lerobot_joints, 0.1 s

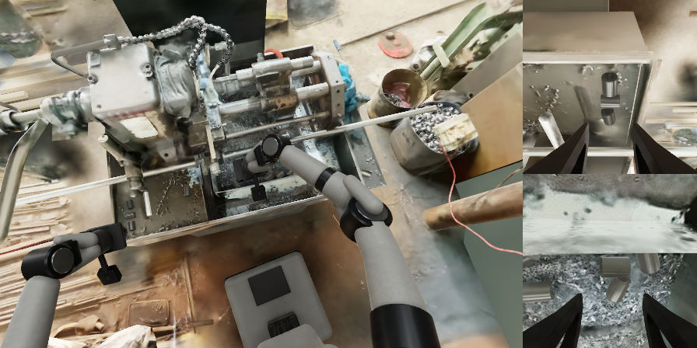R joints -53 18 -56 -57 -64 -52 -43, 519 -68 87, 10 16 -98, 5 98 17, 48. L joints -59 69 -58 -94 -86 -57 -14, 448 335 209, 28 -3 -96, 12 99 1, 35. Camera 256 -22 986, 26 -10 -96, -35 -94 0
{"right_j1.pos": -53.5, "right_j2.pos": 17.6, "right_j3.pos": -55.9, "right_j4.pos": -56.8, "right_j5.pos": -63.7, "right_j6.pos": -51.9, "right_j7.pos": -42.8, "right_grip.pos": 54, "left_j1.pos": -59.4, "left_j2.pos": 68.8, "left_j3.pos": -58.3, "left_j4.pos": -94.3, "left_j5.pos": -85.6, "left_j6.pos": -57.2, "left_j7.pos": -13.6, "left_grip.pos": 39}

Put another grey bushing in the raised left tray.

{"right_j1.pos": -53.5, "right_j2.pos": 15.7, "right_j3.pos": -55.7, "right_j4.pos": -54.6, "right_j5.pos": -62.5, "right_j6.pos": -51.7, "right_j7.pos": -45.4, "right_grip.pos": 46, "left_j1.pos": -59.4, "left_j2.pos": 68.8, "left_j3.pos": -58.3, "left_j4.pos": -94.3, "left_j5.pos": -85.6, "left_j6.pos": -57.2, "left_j7.pos": -13.6, "left_grip.pos": 39}
